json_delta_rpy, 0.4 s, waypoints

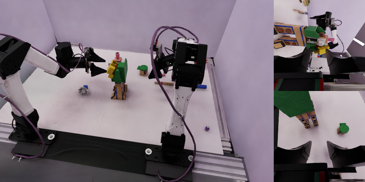R 375 -186 139, 9 86 -51, 98 -16 -8, 60. L 319 47 199, 30 -95 -5, 8 -3 100, 56. Camera -346 -219 727, 70 11 -71, 15 -99 0

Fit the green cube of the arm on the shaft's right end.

{"right": {"position": {"x": 37.8, "y": -77.4, "z": -28.7}, "rotation": {"roll": -14.4, "pitch": -2.3, "yaw": -27.0}, "grip": 0.65}, "left": {"position": {"x": -24.2, "y": 18.9, "z": 54.4}, "rotation": {"roll": 21.1, "pitch": -18.0, "yaw": 2.6}, "grip": 0.60}}
